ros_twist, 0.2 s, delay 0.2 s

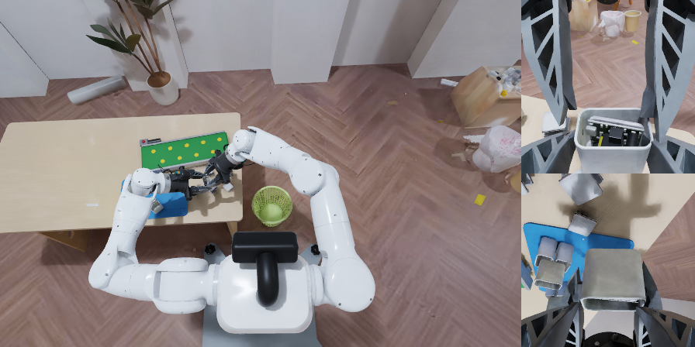R 428 222 188, -22 67 -71, -95 -32 -1, 49. L 423 237 154, 27 -80 -54, -95 -31 0, 47. Camera -83 3 1227, 46 1 -89, 0 -100 -1

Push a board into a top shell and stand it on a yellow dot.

right_twist: {linear: {x: 0.002, y: -0.017, z: 0.021}, angular: {x: -0.17, y: 0.75, z: -1.13}}
right_gripper: {position: 0.049}
left_twist: {linear: {x: 0.031, y: 0.050, z: -0.011}, angular: {x: 0.00, y: 0.01, z: 0.29}}
left_gripper: {position: 0.040}
